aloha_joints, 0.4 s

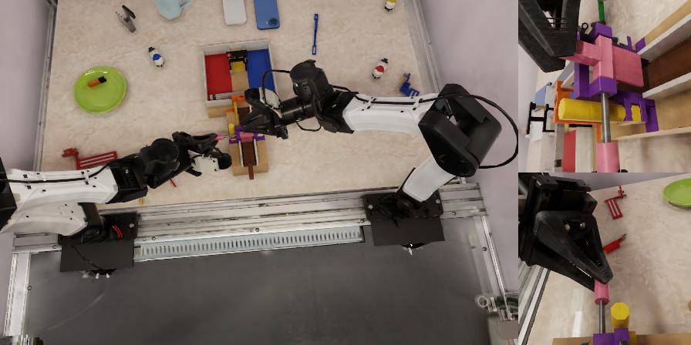R joints 48 95 48 19 -44 -11, 199 -6 143, -9 94 -34, 98 3 -17, 18. L joints -67 75 24 25 -16 53, 183 82 111, 58 -69 -43, -62 -4 -78, 12. Camera -143 -11 912, 28 -2 -96, -8 -100 0
[-1.170, 1.317, 0.410, 0.444, -0.277, 0.917, 0.13, 0.836, 1.659, 0.832, 0.324, -0.767, -0.191, 0.19]

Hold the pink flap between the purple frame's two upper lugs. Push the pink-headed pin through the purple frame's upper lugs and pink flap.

[-1.180, 1.365, 0.443, 0.464, -0.287, 0.920, 0.00, 0.836, 1.659, 0.832, 0.324, -0.770, -0.191, 0.18]
